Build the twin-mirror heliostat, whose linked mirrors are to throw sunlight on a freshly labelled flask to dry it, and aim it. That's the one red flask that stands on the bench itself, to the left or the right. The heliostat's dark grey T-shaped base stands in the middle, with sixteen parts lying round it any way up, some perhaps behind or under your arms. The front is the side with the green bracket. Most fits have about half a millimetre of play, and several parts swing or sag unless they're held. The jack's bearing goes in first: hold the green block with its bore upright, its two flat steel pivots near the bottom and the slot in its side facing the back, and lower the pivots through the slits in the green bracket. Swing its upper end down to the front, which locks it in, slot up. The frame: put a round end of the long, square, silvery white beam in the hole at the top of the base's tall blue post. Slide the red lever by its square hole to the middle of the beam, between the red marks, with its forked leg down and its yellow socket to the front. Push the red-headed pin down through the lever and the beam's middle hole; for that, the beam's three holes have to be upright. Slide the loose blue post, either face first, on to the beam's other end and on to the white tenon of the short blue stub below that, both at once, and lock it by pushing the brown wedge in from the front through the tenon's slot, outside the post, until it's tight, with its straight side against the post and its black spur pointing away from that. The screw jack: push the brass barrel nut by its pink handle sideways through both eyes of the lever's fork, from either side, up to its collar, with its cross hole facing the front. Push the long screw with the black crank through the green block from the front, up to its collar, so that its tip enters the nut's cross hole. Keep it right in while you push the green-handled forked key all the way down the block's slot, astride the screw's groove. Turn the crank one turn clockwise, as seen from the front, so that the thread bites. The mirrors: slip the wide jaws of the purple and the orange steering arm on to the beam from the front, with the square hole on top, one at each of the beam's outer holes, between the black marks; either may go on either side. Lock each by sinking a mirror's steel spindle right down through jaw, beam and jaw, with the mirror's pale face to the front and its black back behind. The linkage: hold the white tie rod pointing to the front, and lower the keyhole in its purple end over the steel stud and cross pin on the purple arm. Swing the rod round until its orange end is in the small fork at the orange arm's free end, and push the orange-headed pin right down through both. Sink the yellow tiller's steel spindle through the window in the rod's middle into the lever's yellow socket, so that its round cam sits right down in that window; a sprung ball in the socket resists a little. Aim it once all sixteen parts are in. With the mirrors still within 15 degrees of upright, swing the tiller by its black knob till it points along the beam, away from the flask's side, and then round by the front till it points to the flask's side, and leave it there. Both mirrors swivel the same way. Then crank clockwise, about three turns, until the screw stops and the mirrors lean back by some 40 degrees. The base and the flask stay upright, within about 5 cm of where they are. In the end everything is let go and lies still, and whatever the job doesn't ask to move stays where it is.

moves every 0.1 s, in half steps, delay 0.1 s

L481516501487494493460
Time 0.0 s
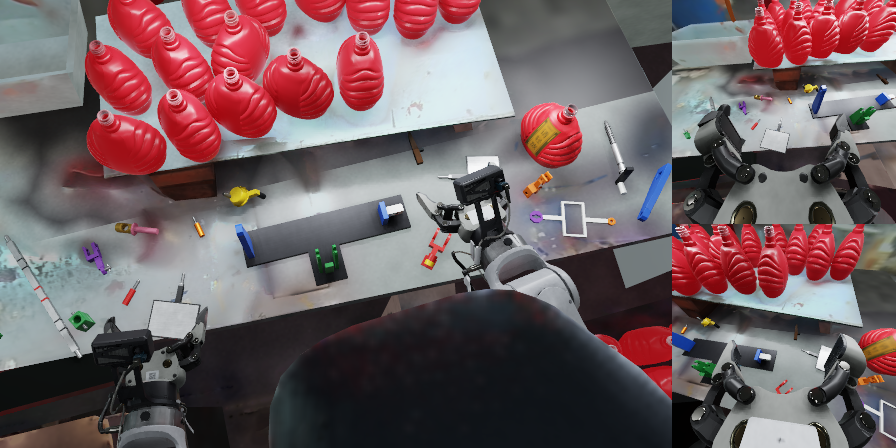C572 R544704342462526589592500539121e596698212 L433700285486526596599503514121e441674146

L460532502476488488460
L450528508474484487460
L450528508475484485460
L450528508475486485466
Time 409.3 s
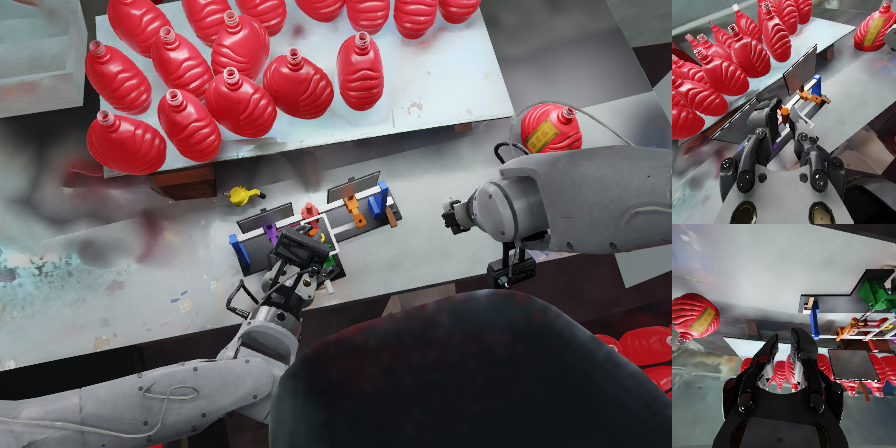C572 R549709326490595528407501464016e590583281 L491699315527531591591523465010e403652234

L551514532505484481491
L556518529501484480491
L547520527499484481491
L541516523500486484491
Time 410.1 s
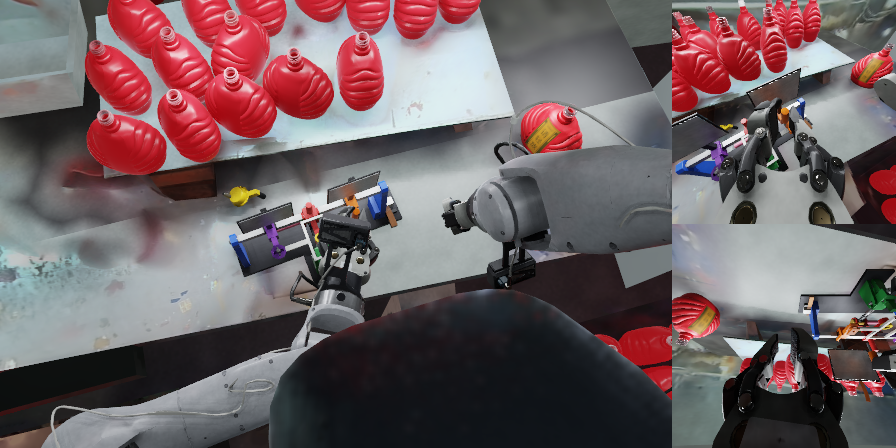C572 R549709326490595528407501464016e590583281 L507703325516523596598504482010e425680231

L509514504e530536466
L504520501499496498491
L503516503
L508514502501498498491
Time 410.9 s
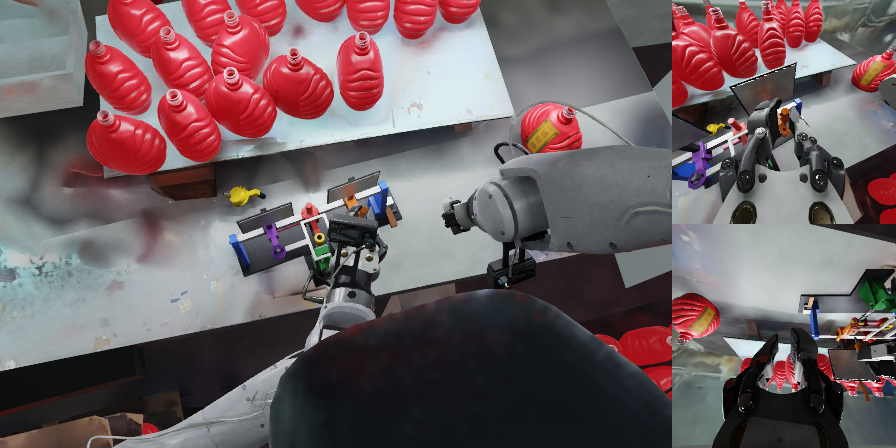C572 R549709326490595528407501464016e590583281 L510707327514521597599502485010e435689222

hold
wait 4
L498506499499500498491
L498512499496500499491
L496512499
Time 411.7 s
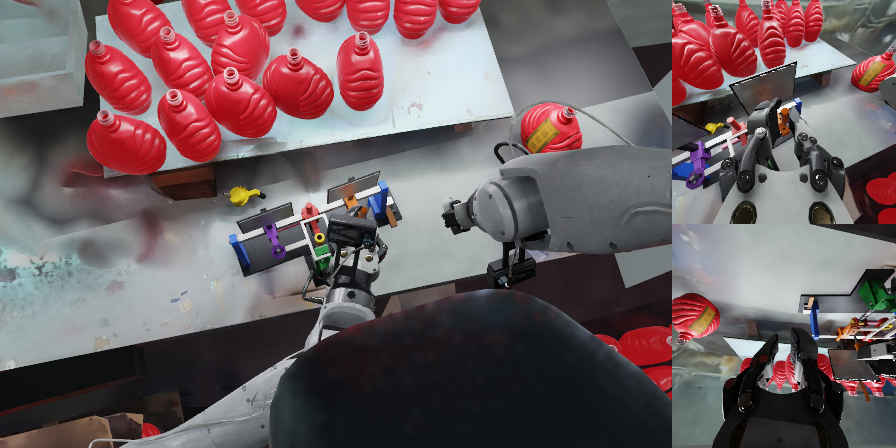C572 R549709326490595528407501464016e590583281 L510708327514522597599501485010e435690221

L498510499e518516472
L498514499e524520463
L497518497
L496514499
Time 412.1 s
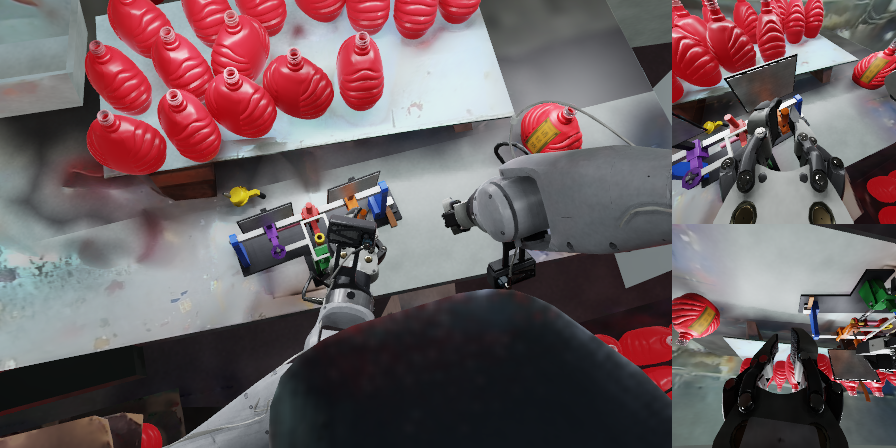C572 R549709326490595528407501464016e590583281 L510710327514523596599502485010e438692217

L498510499
L498510499e516510479
L500512500e519512476
L498516499
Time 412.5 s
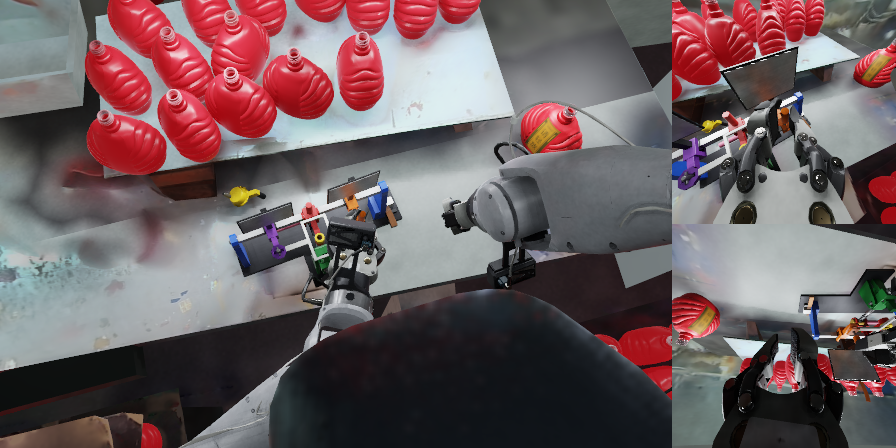C572 R549709326490595528407501464016e590583281 L510712327514523596599502485010e440693215

L498512499
L498510499
L498514499498500499491e512506485
L498512499e515508483
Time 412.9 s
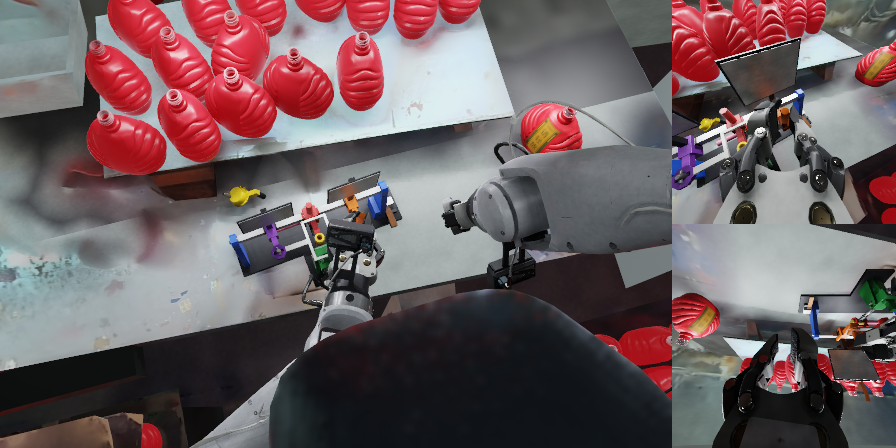C572 R549709326490595528407501464016e590583281 L510714327514523596599502485010e441694213

L498506501
L499500502500500500491
hold
hold
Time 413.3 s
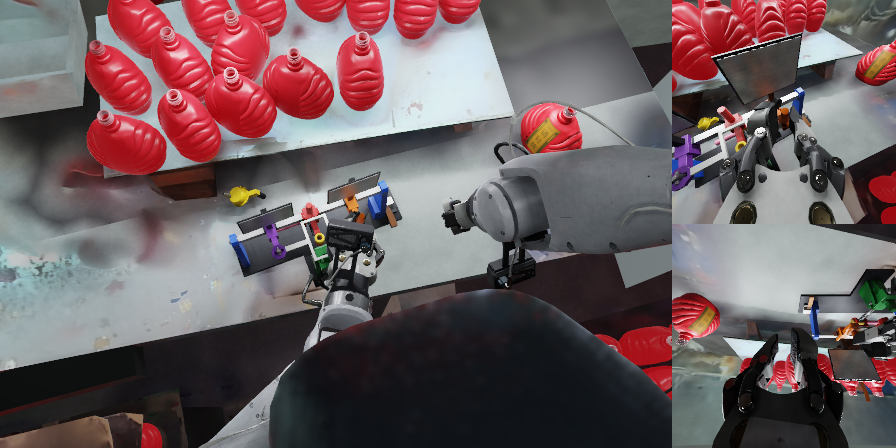C572 R549709326490595528407501464016e590583281 L510715327514523596599501485010e443695211

hold
hold
L500500500500500500514
L500500500500500500514
L500500500500500500511
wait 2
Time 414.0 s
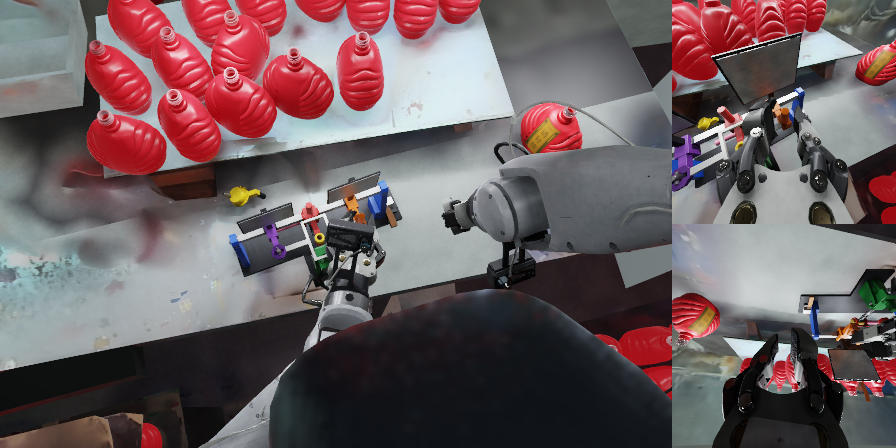C572 R549709326490595528407501464016e590583281 L510715327514523596599501485022e443695211

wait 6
L496494476
L492488450
L477484440499500498500
L463480443497500495500
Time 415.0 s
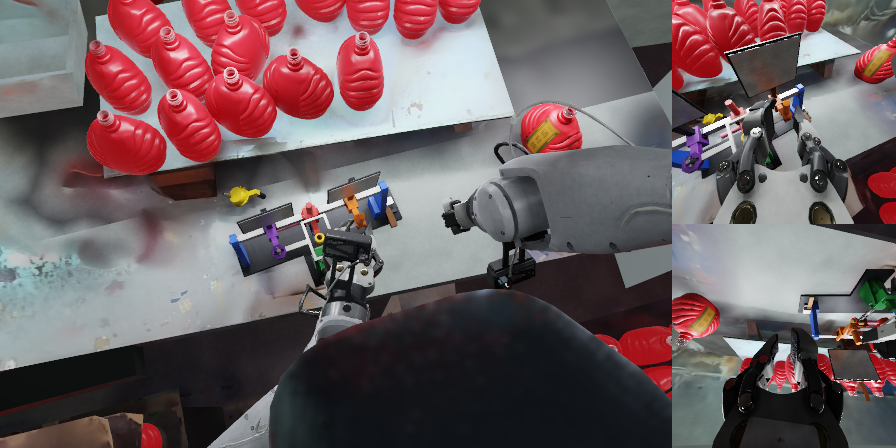C572 R549709326490595528407501464016e590583281 L508713321514523596599501485022e440695207

L462482457e475496444
L456482464497498495500e478494442
L443482464495496495500
L437478465495496495500
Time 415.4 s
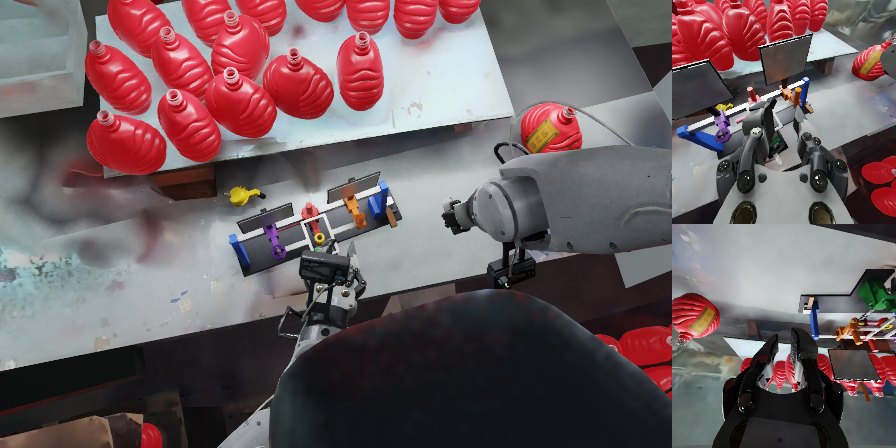C572 R549709326490595528407501464016e590583281 L500710313514525596599498486022e433693197

L436478467496496493500
L434482468494498492500
L433484472493498494500
L428490481494496492500e464470455
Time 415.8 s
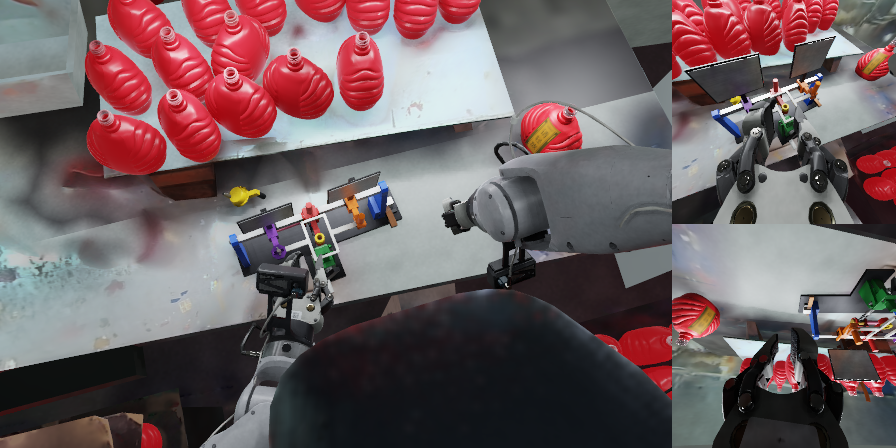C572 R549709326490595528407501464016e590583281 L487706306514528595599493488022e423688188

L426498489492494490500e469472459
L423502492492494490500
L427508501492494490500
L429518512490494489500
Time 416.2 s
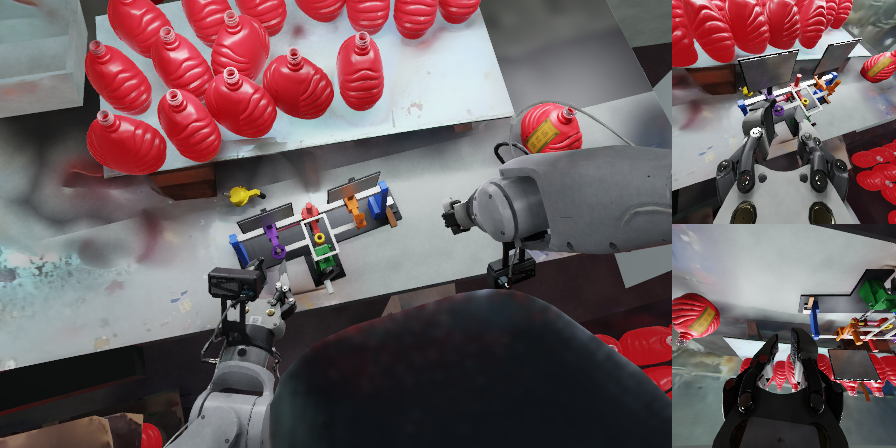C572 R549709326490595528407501464016e590583281 L473706304514533593598485491022e416682181

L429522517490494489500
L428526520490494489500
L430528523489494489500
L429530525489492489500
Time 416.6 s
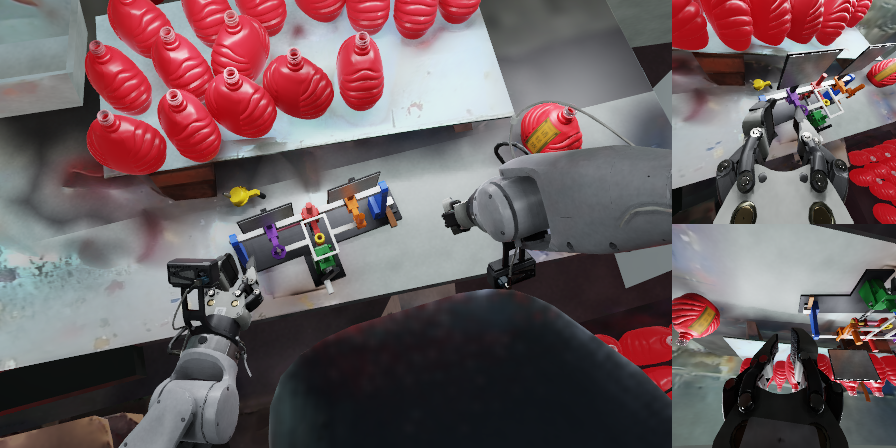C572 R549709326490595528407501464016e590583281 L460711307514539591597475496022e413679180

L431528527490492489500
L433530526490494489500
L433528526490494489500
L438532531490494489500
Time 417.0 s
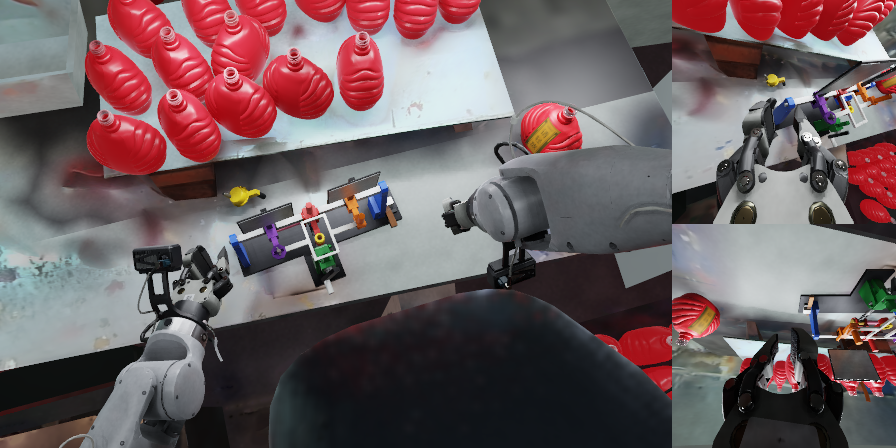C572 R549709326490595528407501464016e590583281 L447717312514545588594467502022e412679182

L442534539490494489500
L446536540489494489500
L461538546492494490500
L477542554494494492500
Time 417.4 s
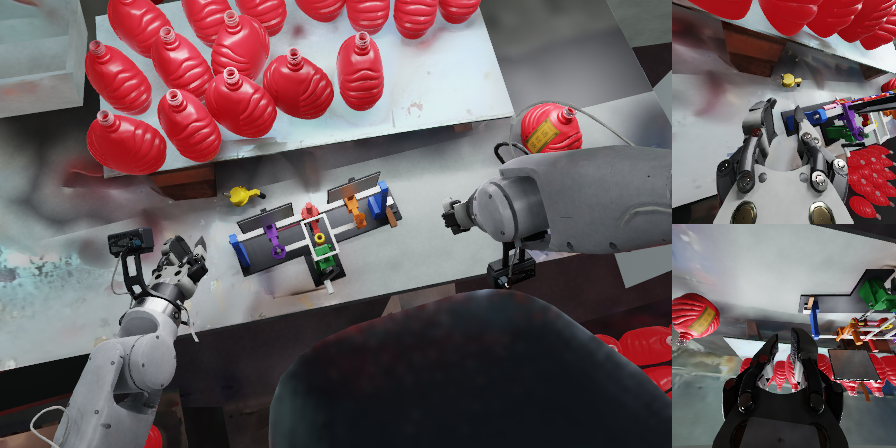C572 R549709326490595528407501464016e590583281 L436725319515550585591460508022e412680188

L490546553492496492500
L504542555496498493500
L516542556497498495500
L524540552
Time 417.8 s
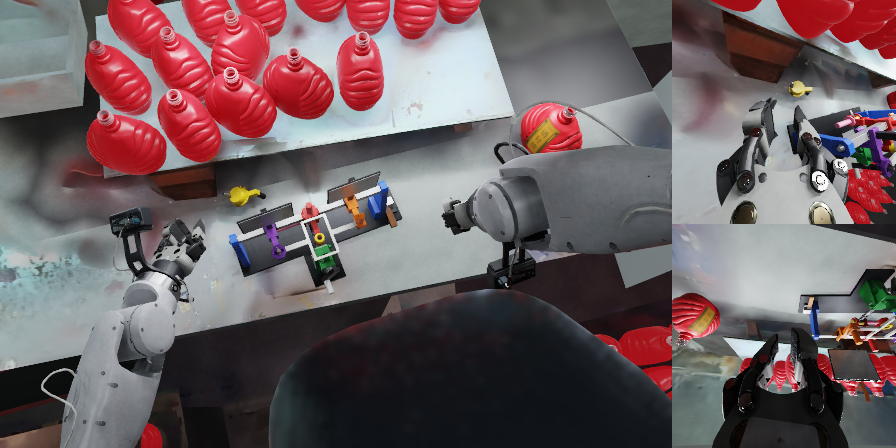C572 R549709326490595528407501464016e590583281 L434734330515553583589456512022e417684199

L516524535
L514518526
L516518525e510502532
L521518524499500498500
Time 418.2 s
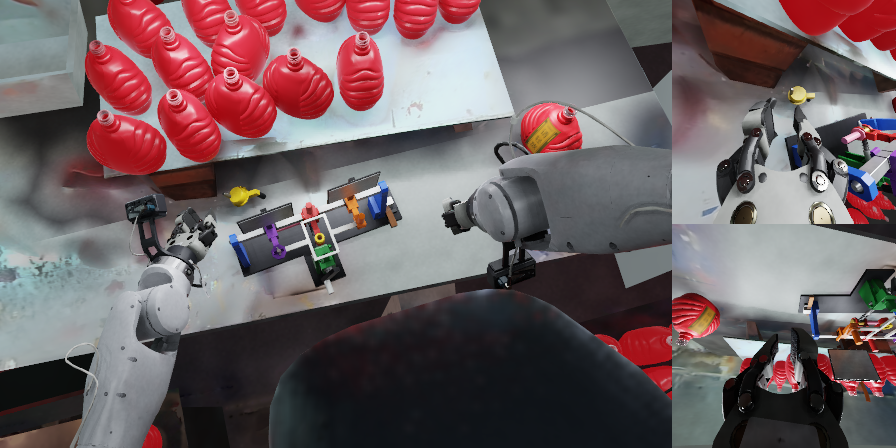C572 R549709326490595528407501464016e590583281 L437740337515553583589455512022e421687207

L515514521
L512512518
L509510513
L510508511
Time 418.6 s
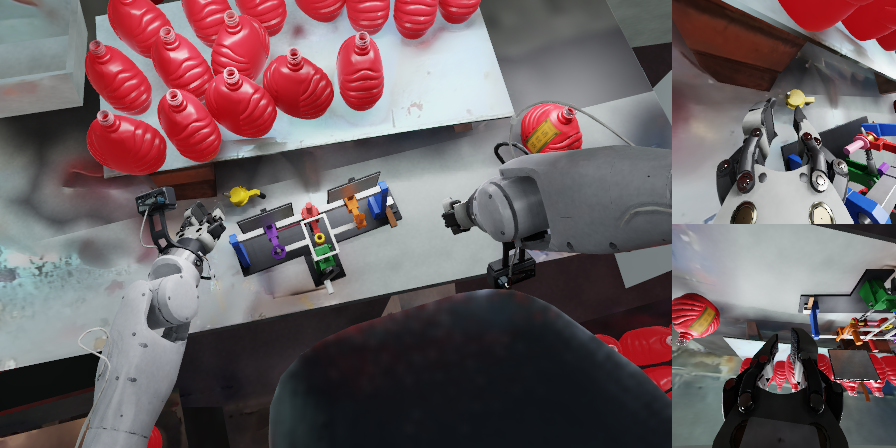C572 R549709326490595528407501464016e590583281 L440743341516554583588454513022e423687212

L510508511
L509508513
L508508510
L507504506
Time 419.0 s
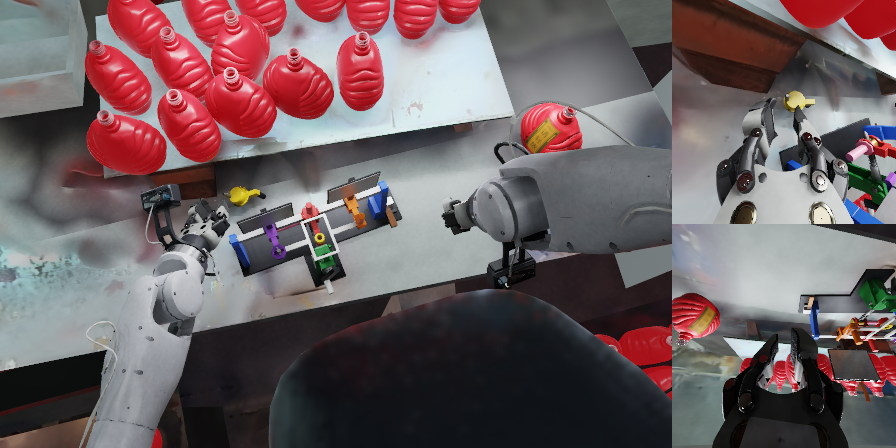C572 R549709326490595528407501464016e590583281 L441744343516554583588454513022e425687214

L503500503
hold
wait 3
L505508512498498499500
L507512520
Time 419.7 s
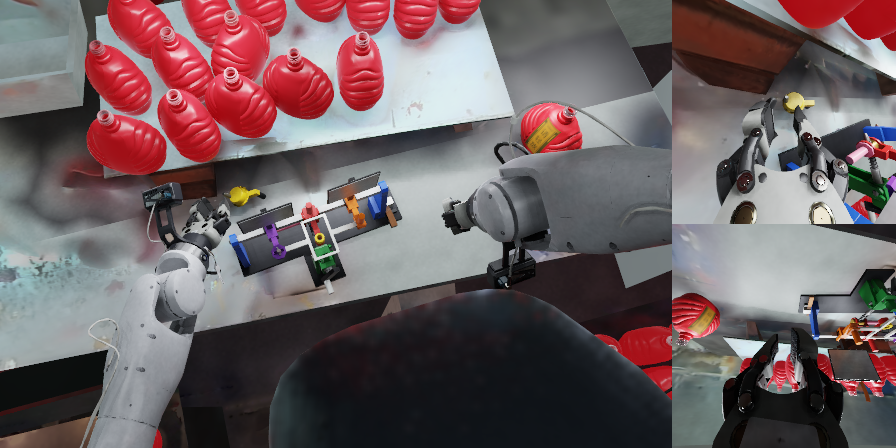C572 R549709326490595528407501464016e590583281 L442745344516554583588454513022e426687216

L507510520
L504508518498500499500
L503510513
L505508514
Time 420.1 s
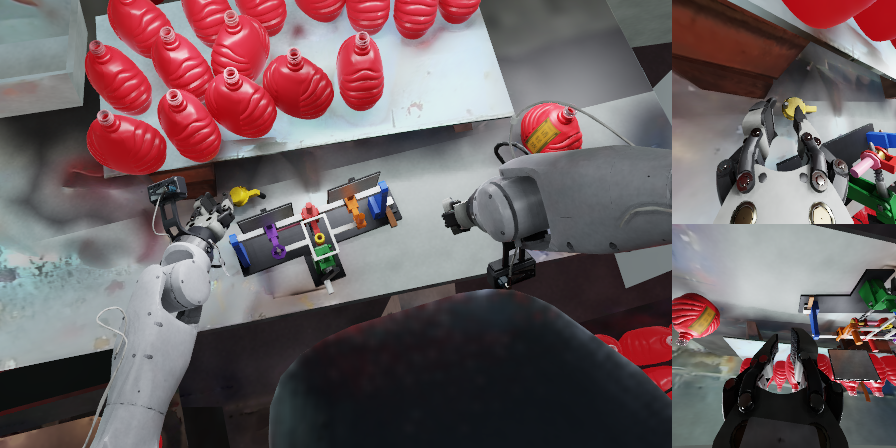C572 R549709326490595528407501464016e590583281 L443747347515555582588454514022e428687220

L502506507
L502504509
L501506511
L503506513
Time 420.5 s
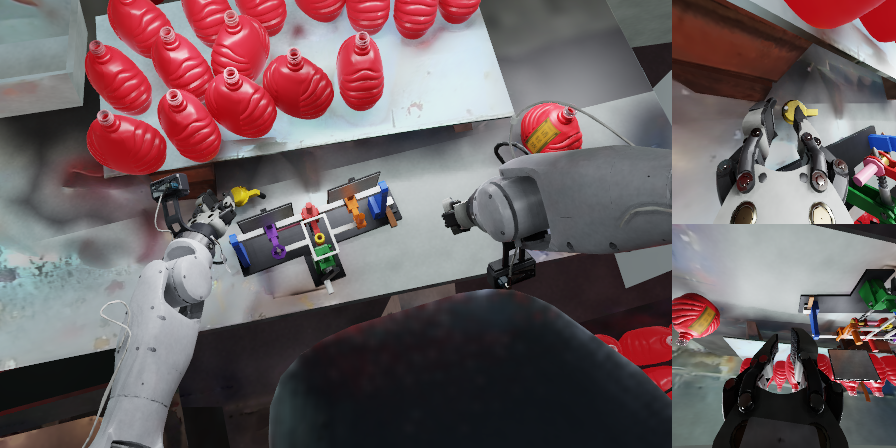C572 R549709326490595528407501464016e590583281 L443749349515555582588454514022e429687222

L502504507500498500478
L501500502500498500478
L500500500500500500489
L500500500500500500494
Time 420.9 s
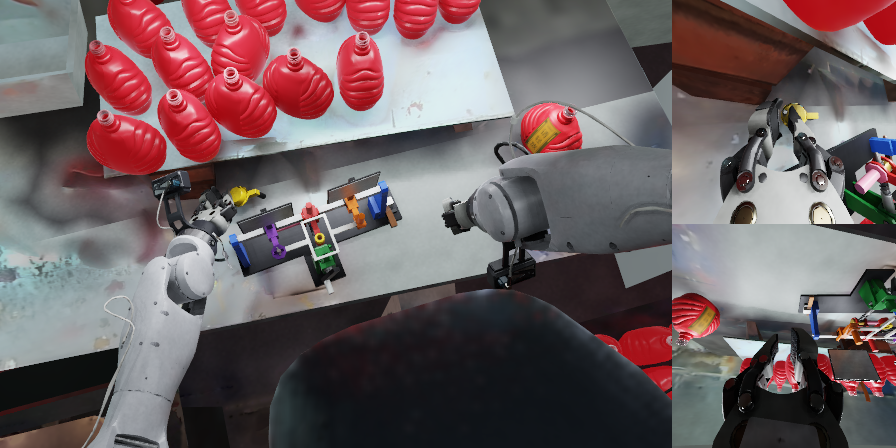C572 R549709326490595528407501464016e590583281 L443749350515555582588454515007e430686224

L500500500500500500494
L500500500500500500494
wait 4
R503480495 L501466498
R505462489 L501434496
R506442487 L504398493
R507430483 L508386484
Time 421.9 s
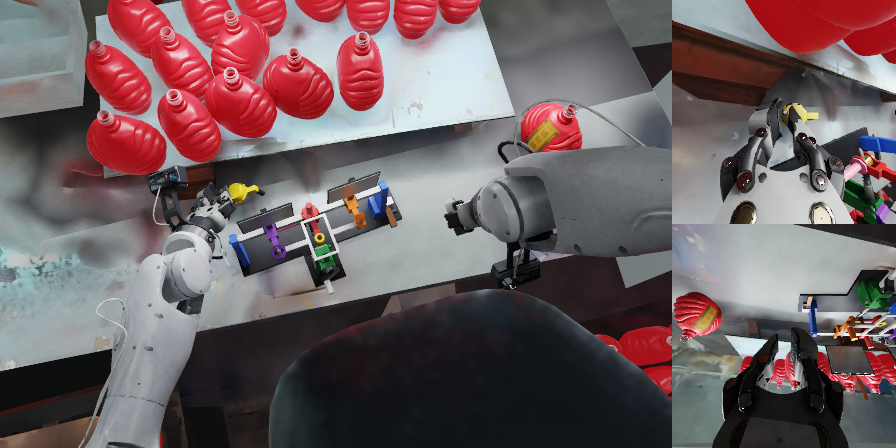C572 R549705324490596527407501464016e592580278 L444741349514556582588455516007e427686221

R504454493 L508396484
R502482501 L507414487505502497494
L506424487
L503450490
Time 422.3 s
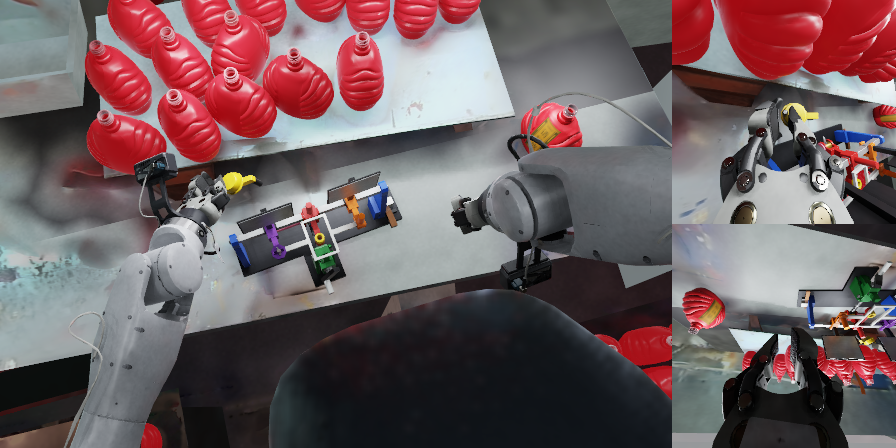C572 R550697322490595528407501464016e594576272 L445722346515555582587454515007e421684216

L504446493
L505438489
L507420489
L503442495504500499494e478484498
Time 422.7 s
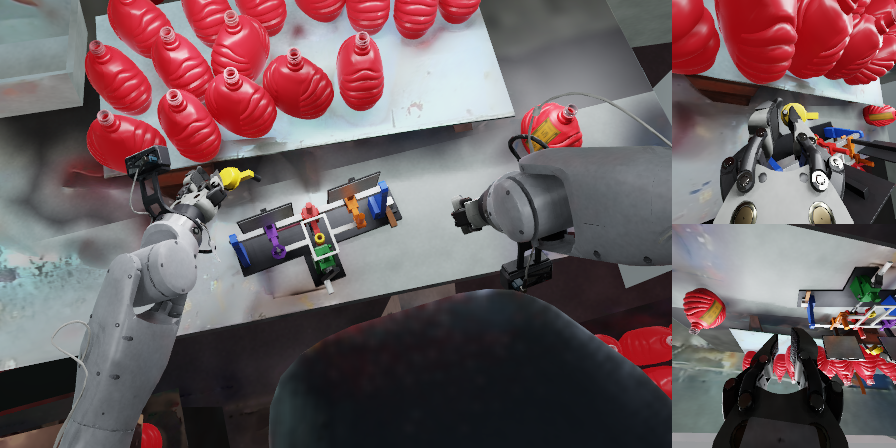C572 R550697322490595528407501464016e594576271 L446711344515555582587453515007e418683215

L506444493505502497494e478484496
L510438486503502497494
L512422485505500495494
L506446491
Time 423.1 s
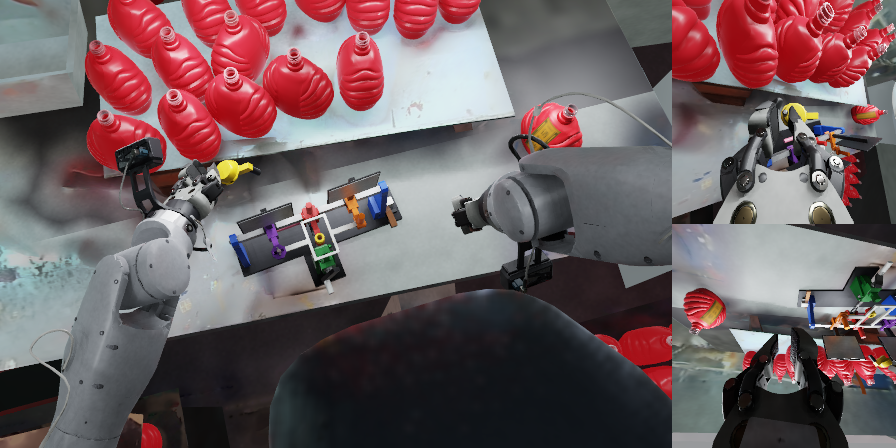C572 R550697322490595528407501464016e594576271 L448699342517553583586451514007e415680214

L513448489507502496494
L521440483508502492494
L526430478511502490494
L518454486506502493494
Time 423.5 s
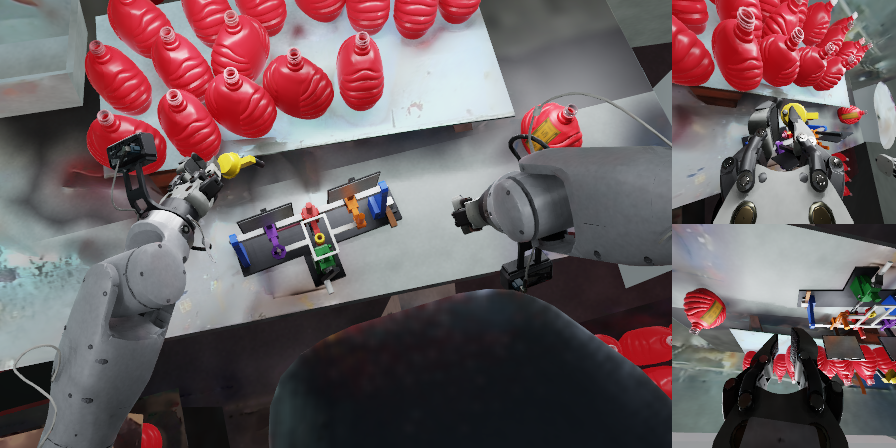C572 R550697322490595528407501464016e594576271 L451687339519548586584447511007e414680213

L523458483508502492494
L532448480514500487494
L542440474517502484494
L530462481509502488494
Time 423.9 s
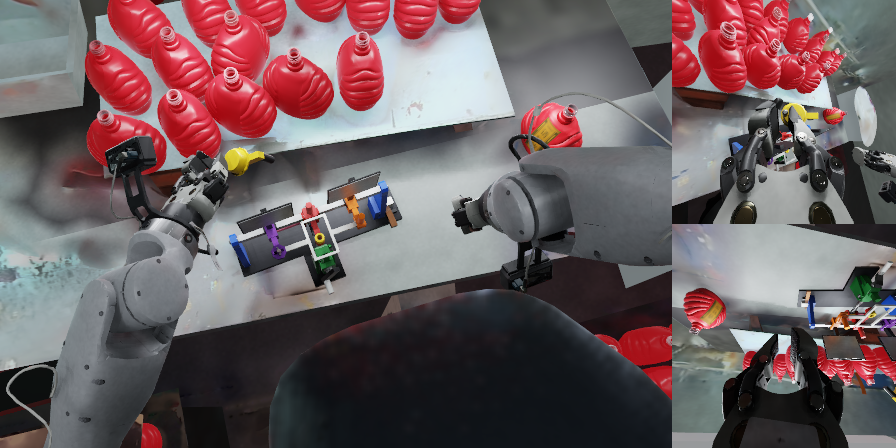C572 R550697322490595528407501464016e594576271 L457677335523540589580440506007e415681210

L532464481511502489494
L541454478517502484494
L551450472518504480494
L551454472518502480494
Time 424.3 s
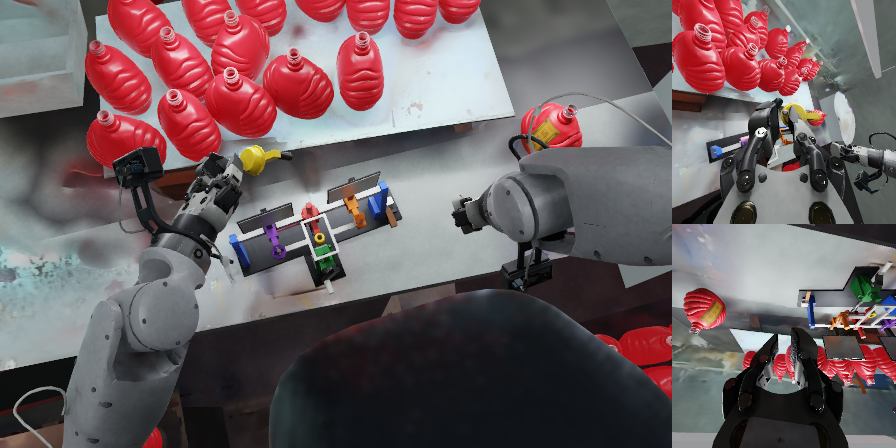C572 R550697322490595528407501464016e594576271 L464669331528528592574432498007e419685207

L551452470520502478494
L551456470518504480494e525518476
L549458472518504480494e524514479
L553454471520504480494
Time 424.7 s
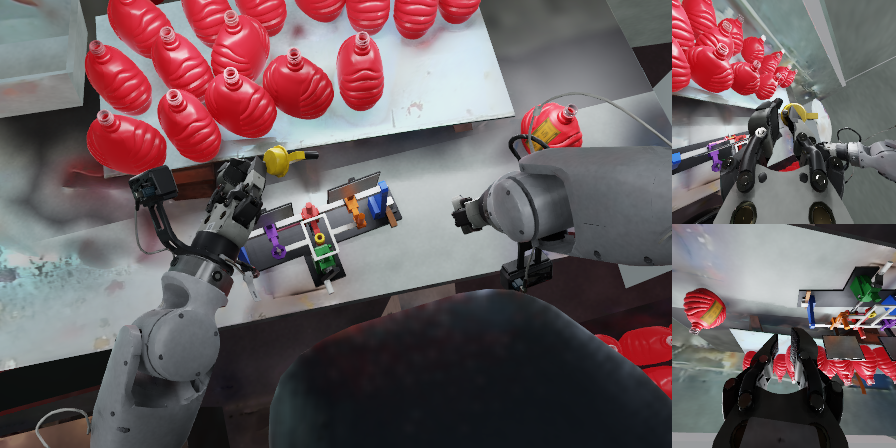C572 R550697322490595528407501464016e594576271 L473659326532511594563424488007e425690202

L551458470517504482494
L551456472517502482494
L551454470518502480494
L551458470518504480494
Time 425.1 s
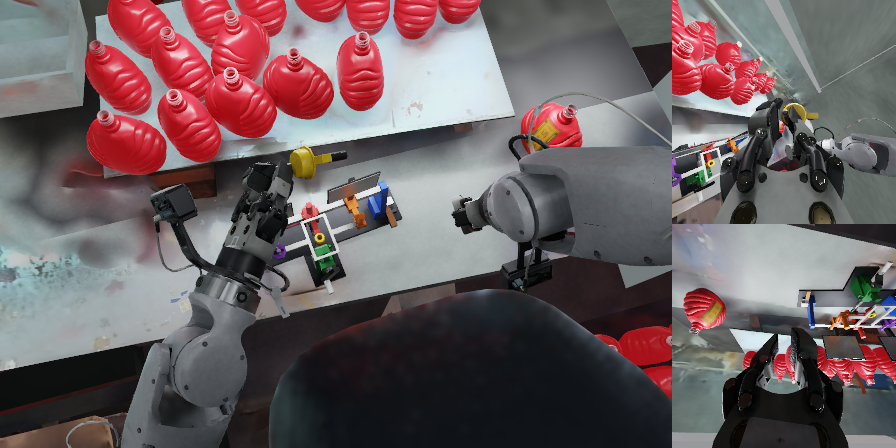C572 R550697322490595528407501464016e594576271 L483650320533494594553418476007e432693198

L553464471520504478494
L560468470521504476494
L547484477513504481494
L549506480516504479494
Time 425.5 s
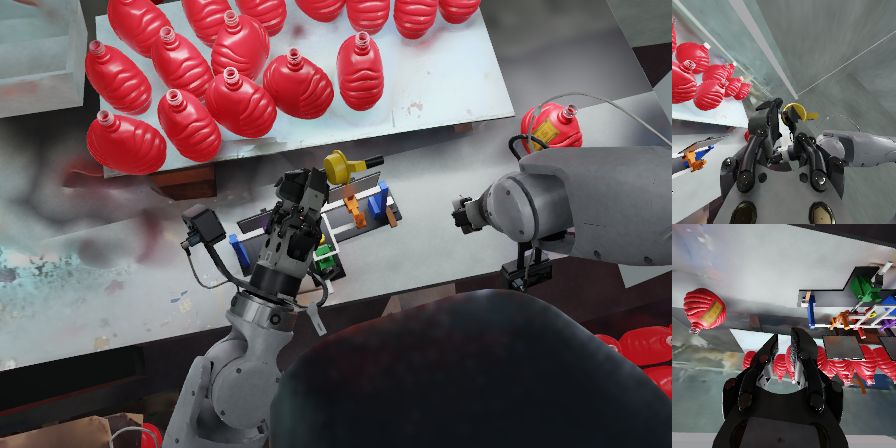C572 R550697322490595528407501464016e594576271 L494642315533475591539416463007e441696194

L557520480523502475494
L545528487510504484494
L530546496504504491494
L526552496511502489494
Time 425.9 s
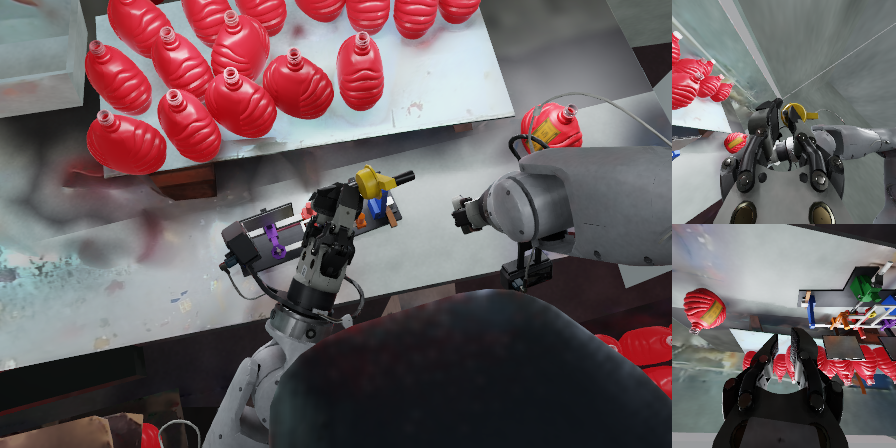C572 R550697322490595528407501464016e594576271 L502644311531460586527417452007e448697191

L533576500510502486494
L523550500504500491494
L517554505502500494494
L516558502508502492494e505502512
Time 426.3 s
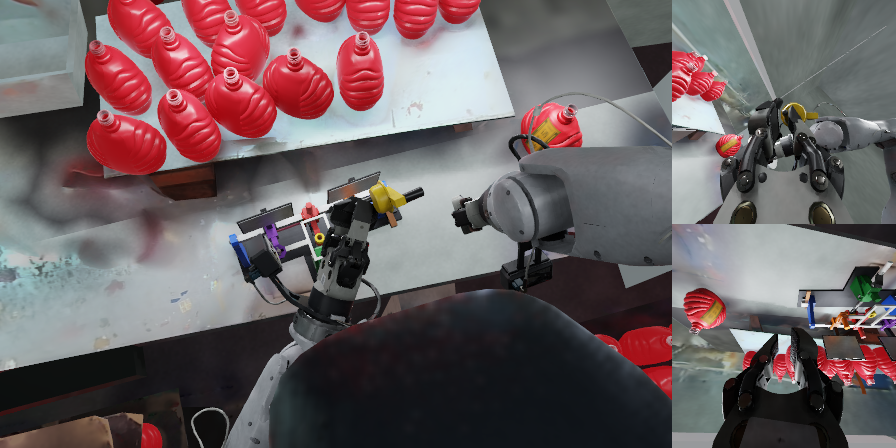C572 R550697322490595528407501464016e594576271 L507655311528452583521419446007e451697190

L519574505506502493494e506502516
L514552504
L512542503503500497494
L510536503505500495494
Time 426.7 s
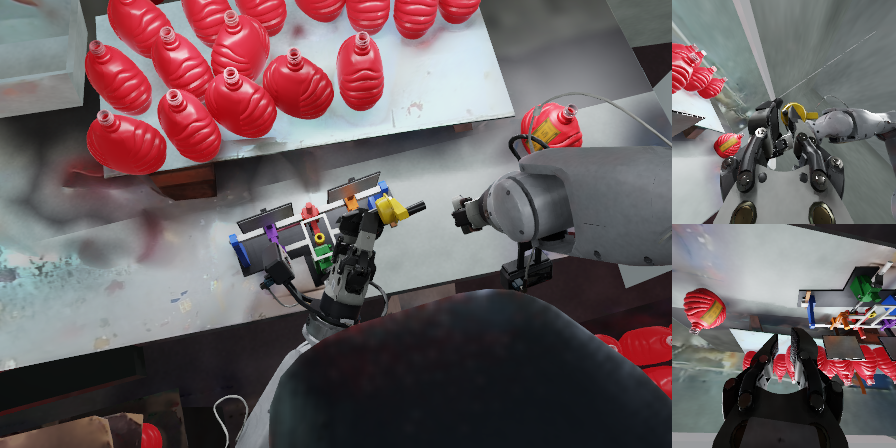C572 R550697322490595528407501464016e594576271 L509666311526447581517420442007e453698192

L511538505503500497494
L510528503503500497494
L508522502
L506518502502502499494
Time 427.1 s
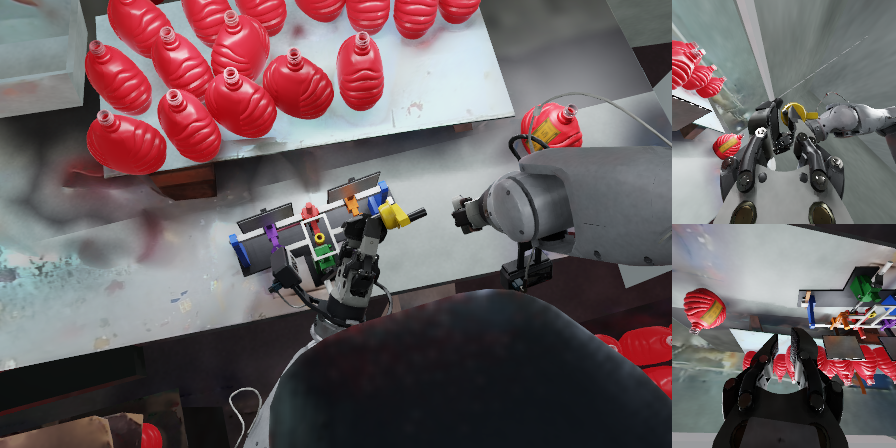C572 R550697322490595528407501464016e594576271 L511673311525444579515421440007e455698194

L504514501
L504514501502500499494
L504512501
L506514502501500496494
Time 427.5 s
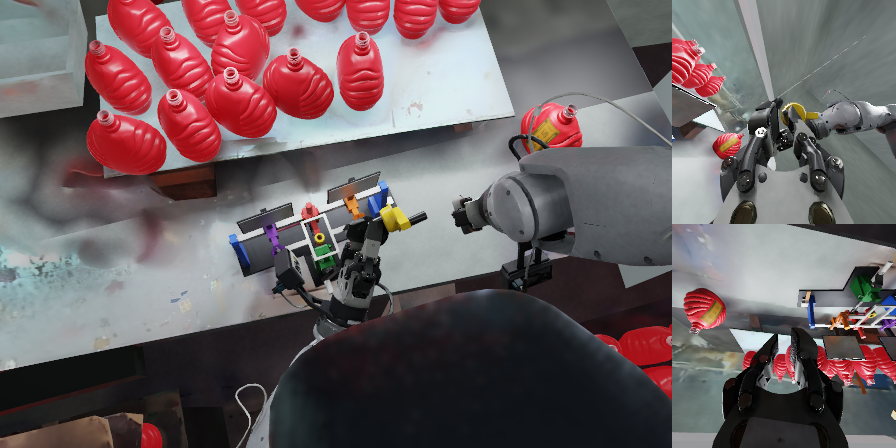C572 R550697322490595528407501464016e594576271 L512676312524443578514422439007e456698195

L504508501
L504504501
hold
hold
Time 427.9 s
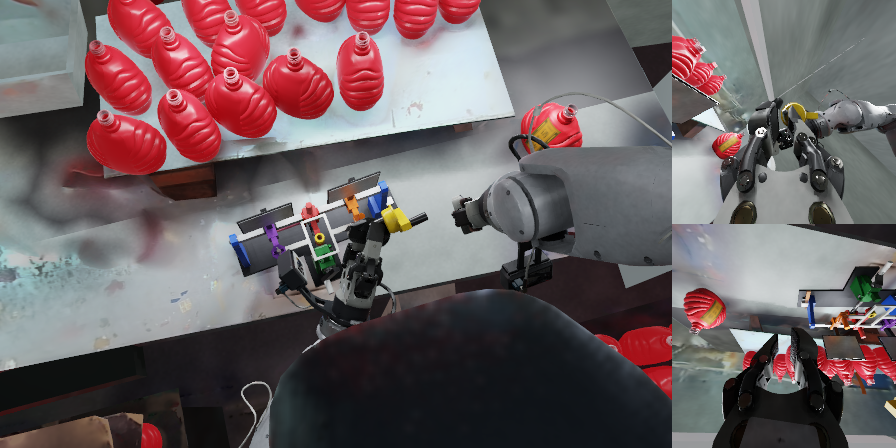C572 R550697322490595528407501464016e594576272 L512678312523442578513422439007e457698196

hold
R500502506498514506500
R499506512496528509500
R498508516493534513500
R495508517494534513500
R495508517494536513500
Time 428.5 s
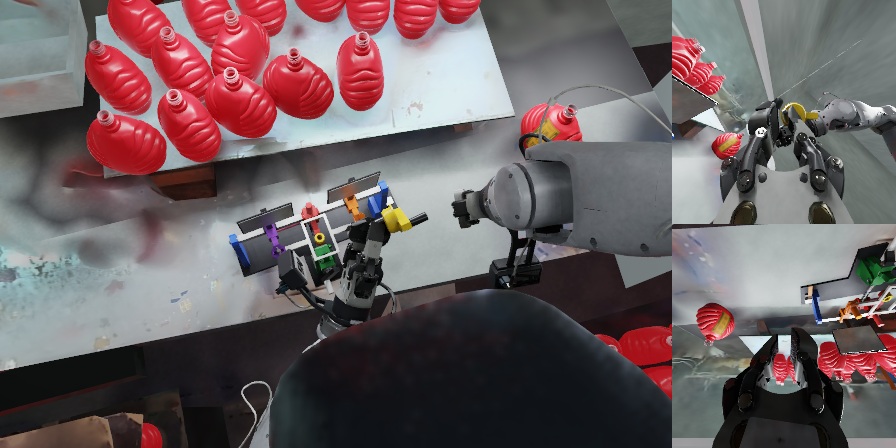C572 R550698325489596527402494484016e596578273 L513677312523442578513422438007e458698196

R494510515493534513500
R496508515494534513500
R498508516494534513500
R496508515492534514500
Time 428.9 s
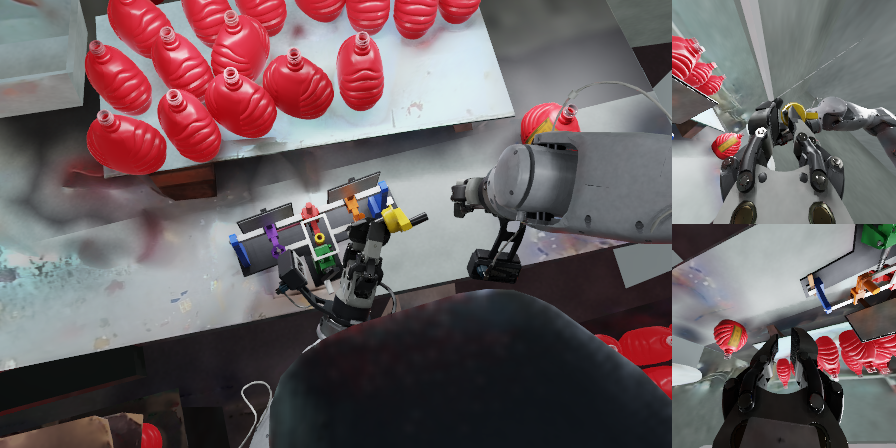C572 R550700328488596526402485510016e600582276 L513677312523442578513422438007e458698196

R496508515494534515500
R496508515494536513500
R496510515493536513500
R495510517494534513500e519526513
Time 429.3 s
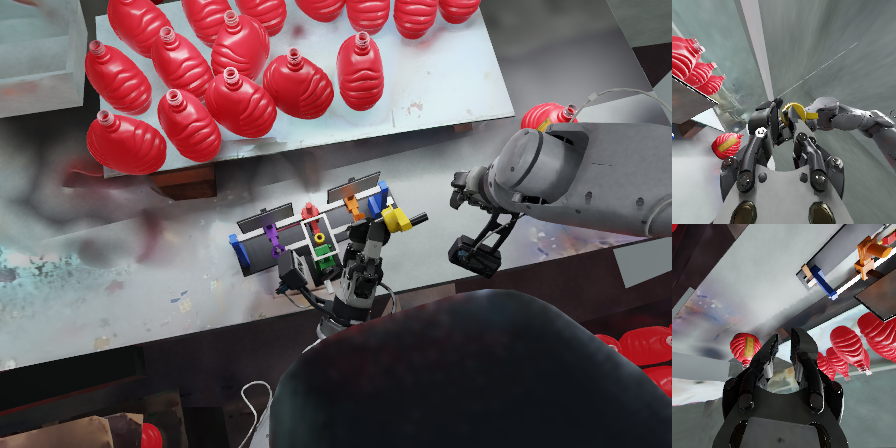C572 R550701331485596525410476536016e603586278 L513677312523442578513422438007e458698196

R498510516494534513500e520526511
R496508514492534514500
R497508518493534513500
R497508518494536513500
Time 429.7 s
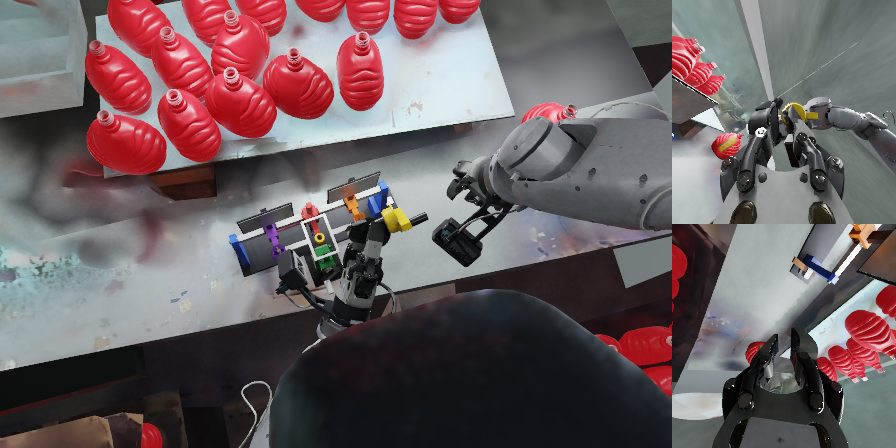C572 R549703333483595524424471559016e606590280 L513677312523442578513422438007e458698196

R495508517494534513500
R496508515494534513500
R497508518494536513500
R497508518494534513500
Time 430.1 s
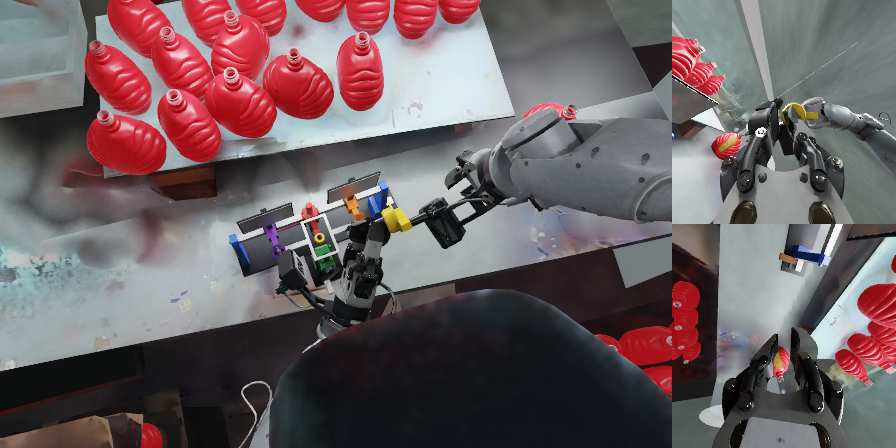C572 R549704337480595525445468577016e607593282 L513677312523442578513422438007e458698196

R497508518494534513500
R497508518494534513500
R497508518494534513500
R497508518494536513500
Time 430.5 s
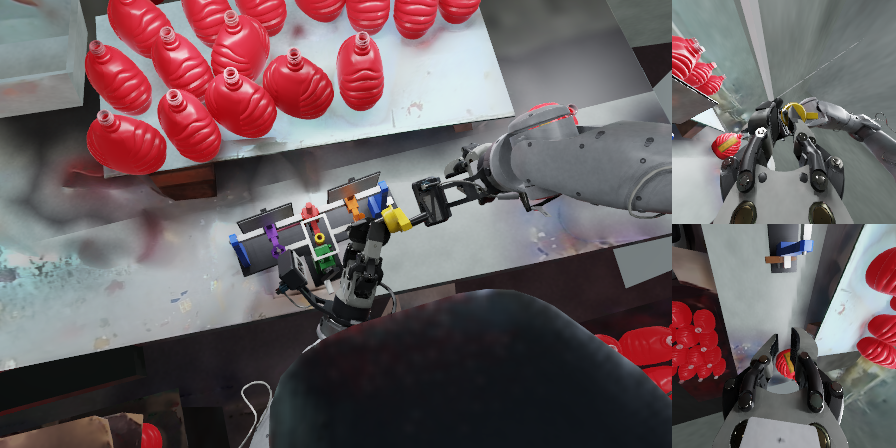C572 R549706340478594526470468590016e608596283 L513677312523442578513422438007e458698196

R498508516494536513500e513524507
R498508516494534513500e513526507
R496510515494534513500
R497510518494536513500
